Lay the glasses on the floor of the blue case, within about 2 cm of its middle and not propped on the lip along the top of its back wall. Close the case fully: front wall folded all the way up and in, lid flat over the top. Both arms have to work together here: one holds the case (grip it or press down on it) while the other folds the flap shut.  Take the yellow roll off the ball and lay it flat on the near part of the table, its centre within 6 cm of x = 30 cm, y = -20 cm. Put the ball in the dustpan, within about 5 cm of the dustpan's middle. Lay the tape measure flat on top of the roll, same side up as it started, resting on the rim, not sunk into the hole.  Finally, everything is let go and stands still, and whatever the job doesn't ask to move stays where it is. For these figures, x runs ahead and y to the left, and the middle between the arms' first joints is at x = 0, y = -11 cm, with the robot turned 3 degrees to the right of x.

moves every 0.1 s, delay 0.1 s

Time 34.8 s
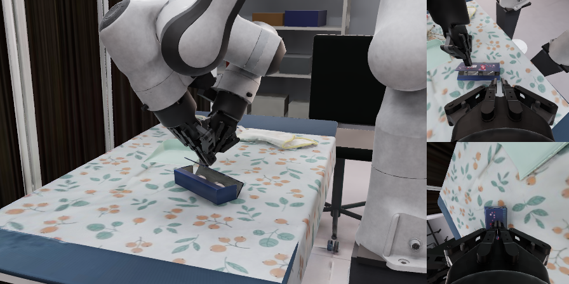C516 R497584512460586469569551552001e582447545 L500569478543584533564497423012e561435445

R489506489 L479461508487484513500
R490508490 L481461511487483514500
R491509491 L483462513486483514500
R493511493 L484463512486483514500
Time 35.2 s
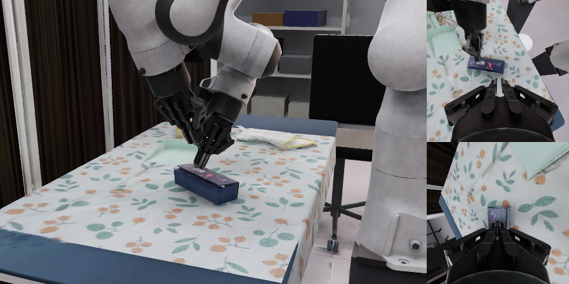C516 R494585509460586469568551552001e580449545 L493559478530592525575493434012e570432440

R495511494 L483464512486483515500
R498510496 L482464511487483515500
R500509498 L481464510487483515500
R500509498 L480464508487483514500
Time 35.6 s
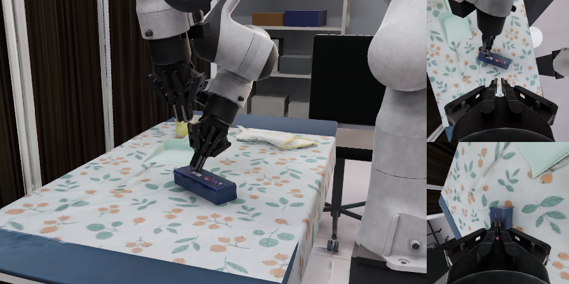C516 R492586508459586469568551552001e578450544 L488548481515598512586493449012e578431436

R500509498 L478463507487483514500
R500503498 L483473506491488510500
R500497498 L489483504495493506500
R500488500501502497499 L494492501498497502500
